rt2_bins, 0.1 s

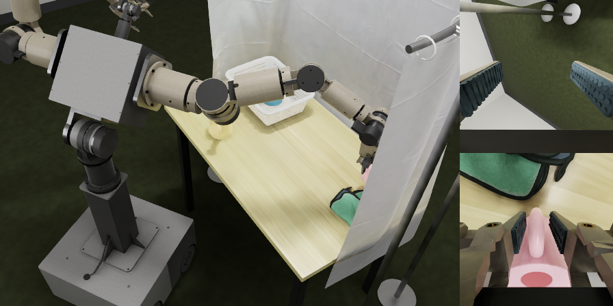R 383 -921 81, 14 -4 -99, 29 96 0, 29. L 600 128 314, 60 -18 -78, -64 47 -60, 75. Base. Camera -845 -940 1349, 63 29 -72, 42 -91 0

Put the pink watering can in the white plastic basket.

0 128 128 128 128 128 128 255 128 128 128 128 128 128 0 128 128 128
